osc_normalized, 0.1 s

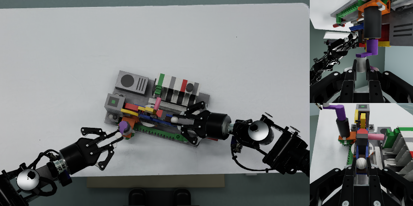R 371 -41 101, 21 84 -50, 97 -25 0, 23. L 315 133 171, 46 -85 -26, 88 48 0, 19. Camera 186 27 1243, 21 0 -98, -1 -100 0

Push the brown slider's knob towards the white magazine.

[-0.001, 0.010, -0.003, 0.000, 0.000, 0.000, 1.00, 0.000, 0.000, 0.000, 0.000, 0.000, 0.000, 1.00]
